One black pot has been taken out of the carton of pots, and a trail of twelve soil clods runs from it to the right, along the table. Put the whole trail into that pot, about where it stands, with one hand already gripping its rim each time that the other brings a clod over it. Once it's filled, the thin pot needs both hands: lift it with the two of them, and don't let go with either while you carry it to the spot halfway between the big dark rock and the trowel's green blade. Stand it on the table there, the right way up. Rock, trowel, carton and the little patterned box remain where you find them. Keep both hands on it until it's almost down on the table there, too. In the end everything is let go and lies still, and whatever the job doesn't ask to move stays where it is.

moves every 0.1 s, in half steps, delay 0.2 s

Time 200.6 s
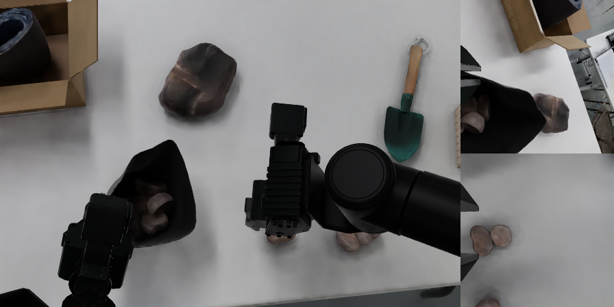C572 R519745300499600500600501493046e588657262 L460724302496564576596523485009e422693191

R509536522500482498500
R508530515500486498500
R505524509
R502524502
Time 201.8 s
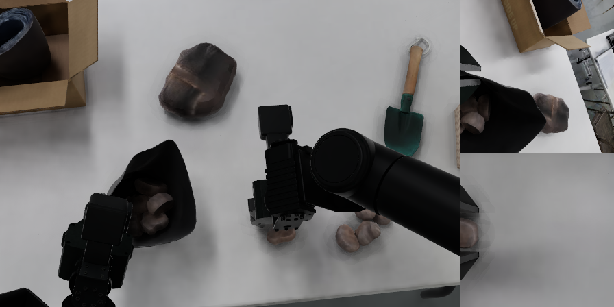C572 R521759305500600501600500509043e577659263 L460724302496564576596523485009e422693191

R499502496498502502460
R500502498500502500469
R500502498500500500469
R502502498500500500469
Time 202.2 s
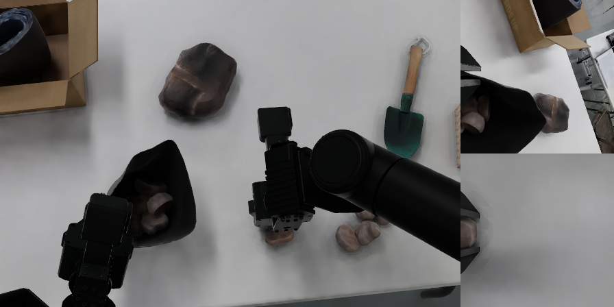C572 R521760304500600500600500509031e577661262 L460724302496564576596523485009e422693191

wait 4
R500478500
R500454500
R495436505499514506490
R493432507500528512490
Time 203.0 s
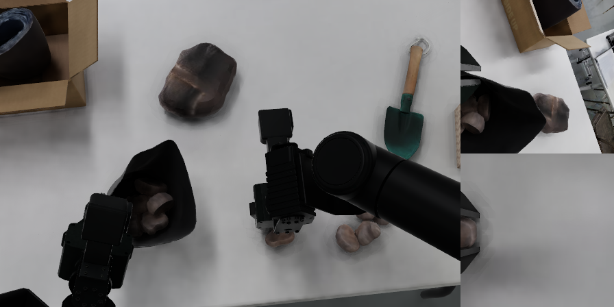C572 R521756303501600499600499509031e580660262 L460724302496564576596523485009e422693191

R489438504500534514490
R484444499498532514490
R472448496496532514490
R468450497498534514490e523516483
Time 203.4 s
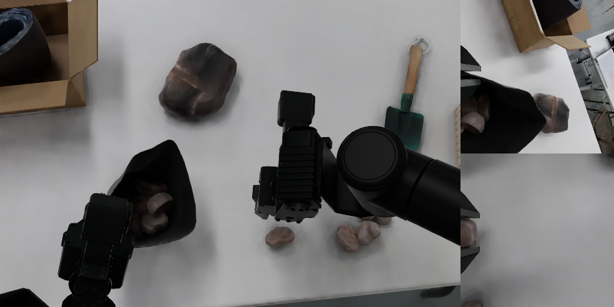C572 R520745304493600499599506488031e588659261 L460724302496564576596523485009e422693191

R458454495497532516490e515520484
R453458492496532515490
R451460492498532514490
R447460492498532514490
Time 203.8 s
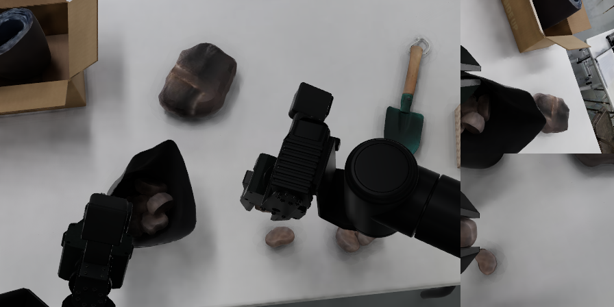C572 R512735304483598500591516461031e592662258 L460724302496564576596523485009e422693191

R445460489496532514490
R445458491497532516490
R443460491497532516490
R443460491498532514490
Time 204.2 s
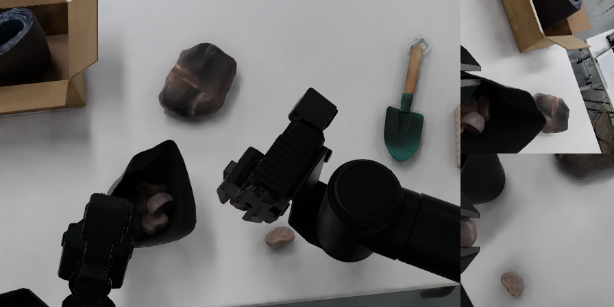C572 R504728303475597504578522441031e591665257 L460724302496564576596523485009e422693191

R441460491498530514490
R441462491496530515490
R442466493497532516490
R442470493498532514490e453506503
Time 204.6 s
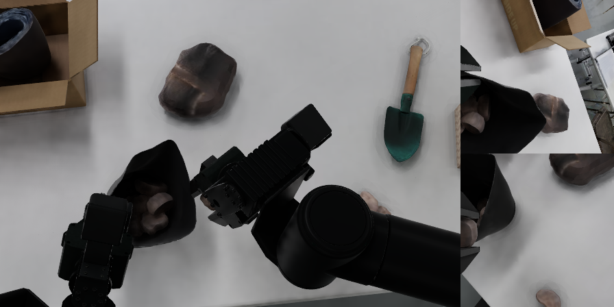C572 R494721302468594509558527423031e585669256 L460724302496564576596523485009e422693191

R442502495498522510490e449508500
R442530505499514506490
R465532503497508504490
R473540502
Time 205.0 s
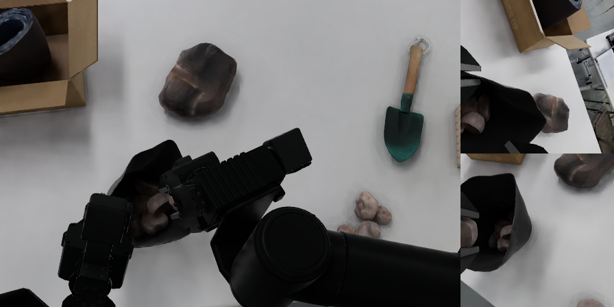C572 R481720302462591515538531413031e575672255 L460724302496564576596523485009e422693191

R474554510
R472560508
R479542503
R483534503
